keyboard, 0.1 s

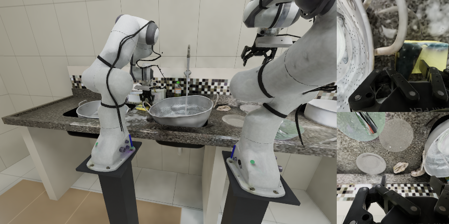R 460 55 813, 8 89 45, -98 -1 18, 88. L -188 406 1184, -3 100 -8, -93 0 36, 55. Camera 628, 0 37 93, 100 0 0

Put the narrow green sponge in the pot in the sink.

L> x42
